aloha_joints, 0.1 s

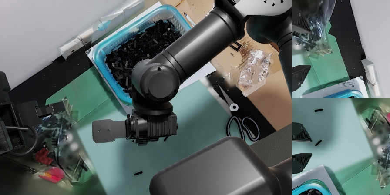R joints -85 -20 98 -118 -145 54 -65, 235 32 91, 4 11 -99, 93 -37 0, 25. L joints -61 73 -59 -114 153 58 68, 388 231 140, 15 -18 -97, -17 -97 15, 70. Camera 155 51 1010, 17 -9 -98, -46 -89 0
[-1.072, 1.266, -1.027, -1.987, 2.678, 1.009, 1.184, 0.65, -1.487, -0.357, 1.704, -2.066, -2.523, 0.943, -1.138, 0.24]

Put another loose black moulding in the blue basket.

[-1.072, 1.266, -1.027, -1.987, 2.678, 1.009, 1.184, 0.65, -1.352, -0.263, 1.741, -2.139, -2.413, 0.894, -1.203, 0.24]
